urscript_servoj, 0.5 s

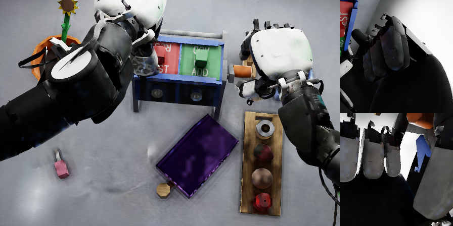R joints -33 -75 77 53 30 -95, 554 -78 82, 11 77 -63, -98 -1 -18, 37, tips 44 105 69, 46 42 75, 27 74 5, 40 74 -9, 51 73 -27. L joints 0 -72 66 53 48 0, 521 84 209, -4 -65 -76, 100 -2 -4, 34, tips 35 -103 70, 35 -43 72, 12 -75 5, 24 -76 -10, 38 -78 -26. Camera 229 24 890, 27 3 -96, 11 -99 0
servoj([-0.5700, -1.3143, 1.3405, 0.9183, 0.5218, -1.6544]) # right
rq_move(156) # right
set_thumb([0.044, 0.105, 0.069]) # right
set_index([0.046, 0.042, 0.075]) # right
set_middle([0.027, 0.074, 0.005]) # right
set_ring([0.040, 0.074, -0.009]) # right
set_little([0.051, 0.073, -0.027]) # right
servoj([-0.0076, -1.2612, 1.1575, 0.9337, 0.8379, -0.0048]) # left
rq_move(163) # left
set_thumb([0.035, -0.103, 0.070]) # left
set_index([0.035, -0.043, 0.072]) # left
set_middle([0.012, -0.075, 0.005]) # left
set_ring([0.024, -0.076, -0.010]) # left
set_little([0.038, -0.078, -0.026]) # left

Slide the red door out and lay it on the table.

rq_move(139) # right
set_thumb([0.044, 0.104, 0.069]) # right
set_index([0.046, 0.043, 0.075]) # right
servoj([0.0345, -1.2845, 1.1713, 0.9880, 0.8357, -0.0712]) # left
rq_move(147) # left
